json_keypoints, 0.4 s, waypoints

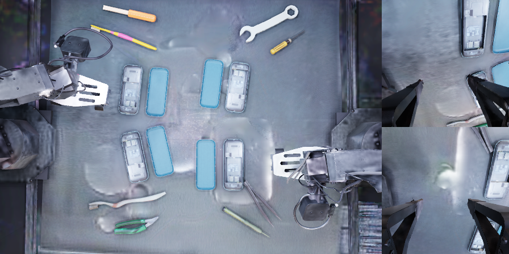R -30 -242 114, 0 2 -100, -3 100 2, 63. L 106 244 114, 0 -1 -100, -12 -99 1, 62. Camera -5 -17 858, 7 2 -100, 1 -100 -2
{"right": {"points": [-29.5, -244.0, 233.7, -28.6, -283.1, 113.0, -30.7, -200.5, 114.5]}, "left": {"points": [106.5, 245.4, 233.8, 101.5, 203.1, 114.3, 111.3, 284.9, 113.3]}}

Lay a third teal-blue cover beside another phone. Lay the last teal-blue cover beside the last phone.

{"right": {"points": [-31.5, -244.2, 231.7, -30.7, -285.2, 111.5, -32.6, -202.2, 111.9]}, "left": {"points": [106.0, 246.6, 233.7, 100.7, 204.1, 114.2, 110.7, 286.5, 113.3]}}
